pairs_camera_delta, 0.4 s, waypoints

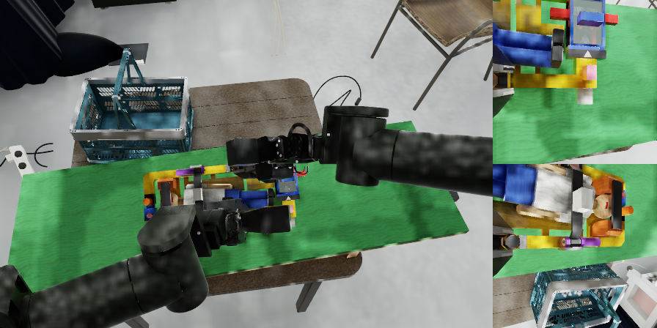R -8 4 803, -61 15 78, -10 -99 11, 16. L -7 112 790, 29 7 95, 10 99 -10, 16. Camera 937, 0 -55 -84

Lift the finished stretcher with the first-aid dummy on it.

R: position x=-3 y=-1 z=+14 rotation rx=-10.8 ry=+0.8 rz=-0.6 grip=-16 | L: position x=+0 y=-5 z=-6 rotation rx=-11.3 ry=+0.9 rz=-0.9 grip=-16
